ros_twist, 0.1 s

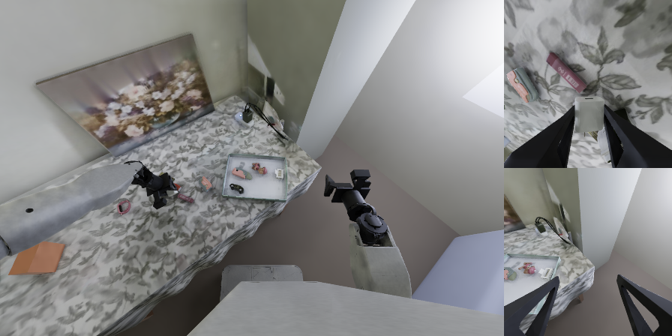R 449 -258 218, 93 -2 -37, -2 -100 1, 89. L 475 431 39, 7 -23 -97, -36 90 -24, 42. Base. Head 0 60. Camera 161 60 795, 50 0 -87, 0 -100 0

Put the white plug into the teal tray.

right_twist: {linear: {x: 0.000, y: 0.000, z: 0.000}, angular: {x: 0.00, y: 0.00, z: 0.00}}
right_gripper: {position: 0.089}
left_twist: {linear: {x: 0.017, y: -0.001, z: 0.191}, angular: {x: 0.13, y: -0.01, z: 0.02}}
left_gripper: {position: 0.000}
cmd_vel: {linear: {x: 0.000, y: 0.000}, angular: {z: 0.00}}
head: {pan: 0.00, tilt: 0.00}
